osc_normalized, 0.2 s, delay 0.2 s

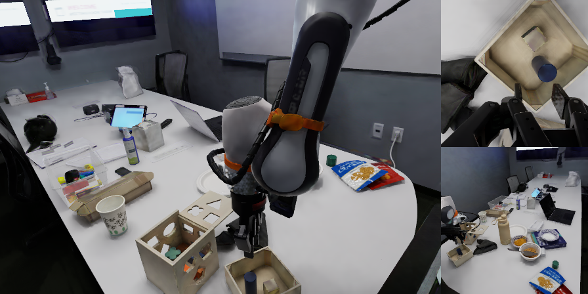R 370 203 128, -3 4 -100, -46 89 5, 39. Camera 37 523 613, 71 -56 -43, -65 -75 -10

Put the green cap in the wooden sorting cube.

[0.049, -0.176, 0.012, -0.007, -0.005, -0.100, 0.13]
